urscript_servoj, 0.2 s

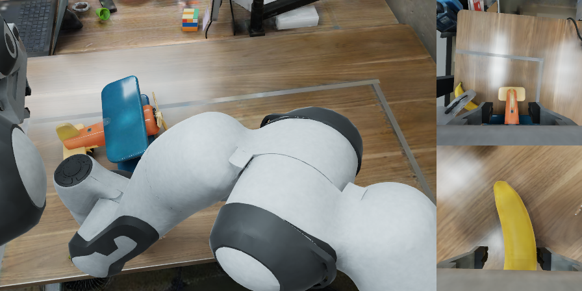R joints 44 43 8 -105 -10 148 146, 384 256 22, 0 0 -100, -66 -75 0, 64. L joints 8 16 5 -109 -3 125 -36, 603 385 253, 0 -2 -100, 100 9 0, 50. Camera 5 57 882, 56 -8 -82, -14 -99 0
servoj([0.7751, 0.7490, 0.1378, -1.8409, -0.1772, 2.5800, 2.5450]) # right
rq_move(46) # right
servoj([0.1458, 0.2828, 0.0796, -1.8962, -0.0480, 2.1794, -0.6210]) # left
rq_move(93) # left

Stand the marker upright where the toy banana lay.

servoj([0.7756, 0.7428, 0.1383, -1.8527, -0.1767, 2.5814, 2.5457]) # right
rq_move(42) # right
servoj([0.1398, 0.2604, 0.0864, -1.9139, -0.0301, 2.1709, -0.6294]) # left
rq_move(94) # left
